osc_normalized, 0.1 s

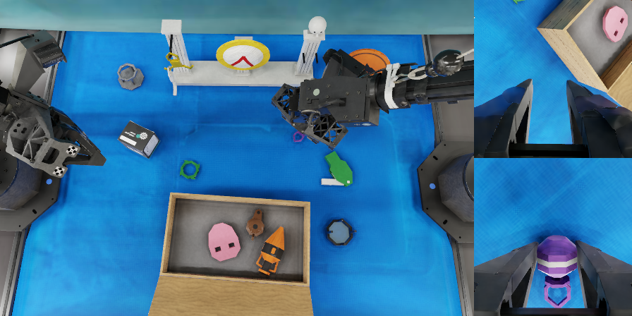R 136 -143 19, 20 -17 -97, -64 -77 0, 28. L 5 218 206, -10 -58 -81, -59 -62 52, 25. Camera -137 -2 687, 28 1 -96, 2 -100 -1

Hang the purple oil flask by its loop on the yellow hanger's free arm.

[0.008, 0.012, 0.077, 0.033, 0.005, -0.020, 1.00, 0.000, 0.000, 0.000, 0.000, 0.000, 0.000, 0.29]
